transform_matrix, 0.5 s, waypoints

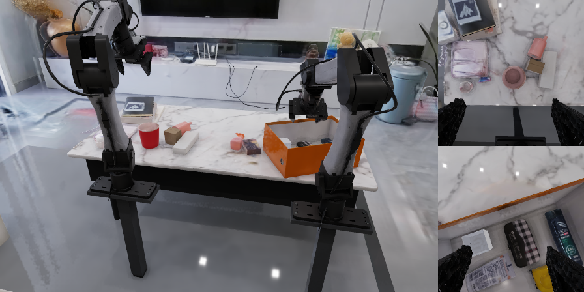R 353 -237 141, 58 3 -82, 9 -100 2, 80. L 273 357 305, 43 1 -90, 1 -100 -1, 94. Camera -706 -149 602, 85 18 -49, 21 -98 0
right matrix: 0.812 0.086 0.577 0.353 0.081 -0.996 0.034 -0.237 0.578 0.019 -0.816 0.141; gripper: 0.080
left matrix: 0.901 0.005 0.433 0.273 0.002 -1.000 0.008 0.357 0.433 -0.007 -0.901 0.305; gripper: 0.094

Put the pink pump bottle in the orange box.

right matrix: 0.855 -0.111 0.507 0.338 -0.085 -0.994 -0.074 -0.148 0.512 0.020 -0.859 0.188; gripper: 0.069
left matrix: 0.901 0.005 0.433 0.273 0.002 -1.000 0.008 0.357 0.433 -0.006 -0.901 0.305
